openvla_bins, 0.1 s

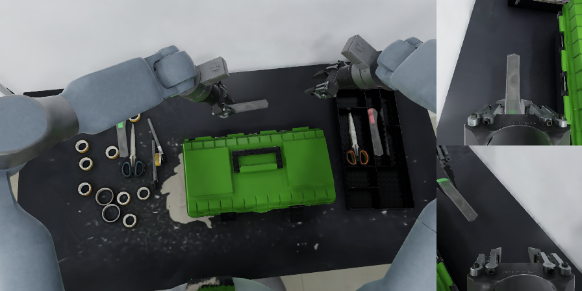R 251 -165 997, -40 -1 92, 51 -84 21, 45. L 42 -104 1021, 46 18 87, 20 94 -29, 27. Camera 1014, 0 -30 -95

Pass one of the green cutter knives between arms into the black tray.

101 139 129 124 118 93 115 128 128 128 128 128 128 0
